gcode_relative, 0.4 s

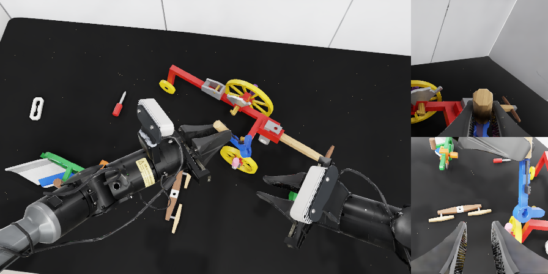R 258 -96 197, 34 80 -49, 93 -37 4, 21. L 340 -11 214, 55 -82 -14, -72 -56 41, 14. Camera 103 -8 800, 36 3 -93, 9 -100 0

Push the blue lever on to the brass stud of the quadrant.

T1 G91 G1 X0.0 Y0.0 Z0.0 A0.0 B0.0 C0.0 S21.4
T2 G91 G1 X33.4 Y33.0 Z-1.4 A-0.4 B9.0 C12.9 S0.0
